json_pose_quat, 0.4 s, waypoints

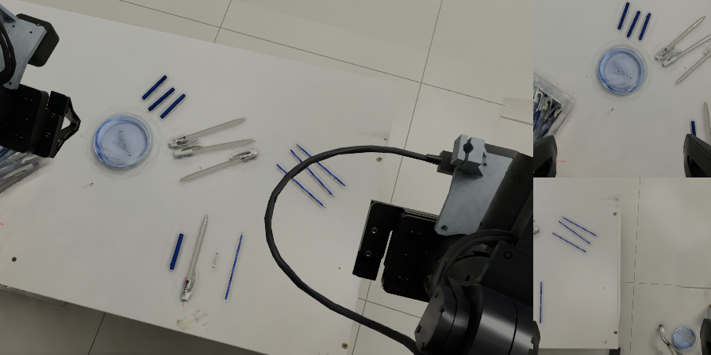R 274 -232 315, 48 2 -88, 0 -100 -2, 98. L 337 212 248, 40 -7 -91, -12 -99 2, 79. Camera 134 -104 812, 31 7 -95, 22 -97 0
{"right": {"position": [0.274, -0.232, 0.315], "rotation": [0.011, -0.969, 0.005, -0.247], "gripper": 0.098}, "left": {"position": [0.337, 0.212, 0.248], "rotation": [0.024, 0.977, -0.057, 0.206], "gripper": 0.079}}

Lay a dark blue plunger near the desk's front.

{"left": {"position": [0.391, 0.197, 0.198], "rotation": [0.028, 0.974, -0.111, 0.194], "gripper": 0.065}}
